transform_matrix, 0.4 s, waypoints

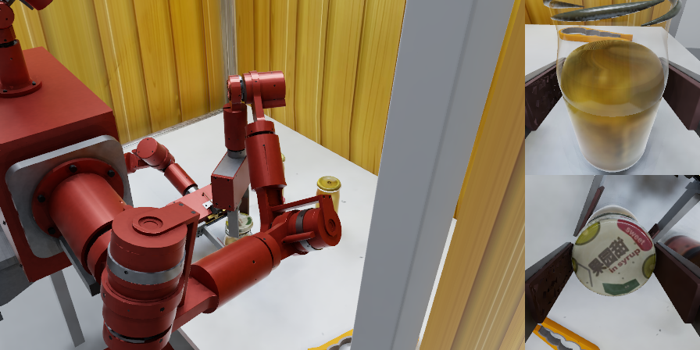R 324 -85 142, 0 0 -100, 81 58 0, 57. L 322 -89 77, 7 -97 -25, -100 -7 1, 63. Camera -122 -747 815, 50 65 -57, 79 -61 0
right matrix: -0.583 0.813 -0.002 0.324 0.813 0.583 -0.004 -0.085 -0.002 -0.004 -1.000 0.142; gripper: 0.057
left matrix: 0.029 -0.997 0.066 0.322 -0.252 -0.071 -0.965 -0.089 0.967 0.011 -0.253 0.077; gripper: 0.063

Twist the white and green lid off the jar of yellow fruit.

right matrix: -0.583 0.812 -0.001 0.324 0.812 0.583 -0.003 -0.084 -0.002 -0.003 -1.000 0.153; gripper: 0.017
left matrix: 0.033 -0.996 0.084 0.355 -0.255 -0.089 -0.963 0.053 0.966 0.010 -0.257 0.099; gripper: 0.022
